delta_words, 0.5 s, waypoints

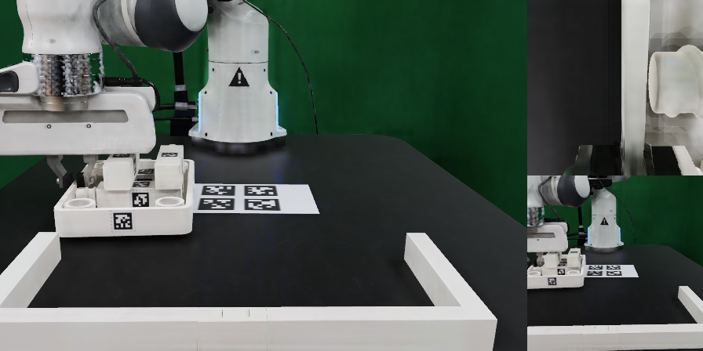R -232 196 649, 1 100 1, 99 -1 11, 6. Camera 239, 1 28 96, 100 -2 0

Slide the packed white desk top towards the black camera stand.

R left 17 up 8 away 5 tipnear 1 close 6
